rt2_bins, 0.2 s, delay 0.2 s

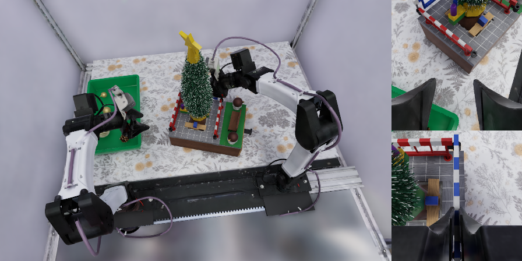R 369 -49 163, 25 83 -50, 95 -30 -1, 7. L 243 204 206, 37 -85 -38, -92 -40 1, 53. Camera -167 44 881, 46 -3 -89, -11 -99 -2

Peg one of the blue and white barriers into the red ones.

0 128 128 130 129 127 128 255 128 128 128 128 128 128 93
